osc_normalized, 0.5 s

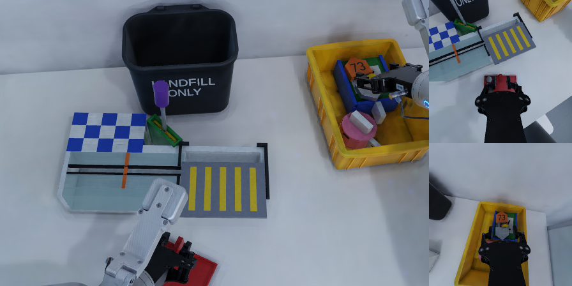R 712 -333 103, 74 17 -65, 25 -97 4, 59. L 422 30 85, 60 -30 -74, -44 -90 0, 28. Camera 203 -19 744, 51 -2 -86, -4 -100 0

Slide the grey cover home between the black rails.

[-0.134, 0.110, 0.250, -0.208, -0.246, 0.305, -0.69, 0.012, -0.004, -0.035, -0.002, -0.004, -0.013, 0.19]
